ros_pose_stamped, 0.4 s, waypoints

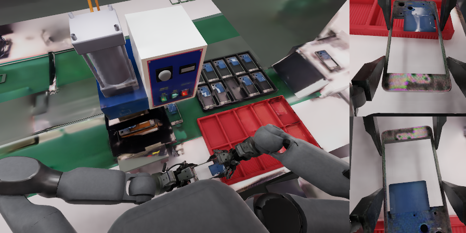R 186 -218 73, 1 57 -82, 100 -1 1, 76. L 186 -159 71, 0 -82 -57, -100 0 1, 77. Camera 95 -4 880, 44 -16 -88, -34 -94 0
right_pose: {position: {x: 0.1857, y: -0.2179, z: 0.0729}, orientation: {x: -0.675, y: -0.673, z: -0.216, w: 0.211}}
right_gripper: {position: 0.0760}
left_pose: {position: {x: 0.1864, y: -0.1586, z: 0.0712}, orientation: {x: 0.628, y: -0.626, z: 0.325, w: 0.328}}
left_gripper: {position: 0.0772}

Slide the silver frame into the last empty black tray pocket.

right_pose: {position: {x: 0.1850, y: -0.2185, z: 0.0721}, orientation: {x: -0.676, y: -0.672, z: -0.215, w: 0.211}}
right_gripper: {position: 0.0637}
left_pose: {position: {x: 0.1870, y: -0.1586, z: 0.0714}, orientation: {x: 0.628, y: -0.626, z: 0.325, w: 0.328}}
left_gripper: {position: 0.0882}
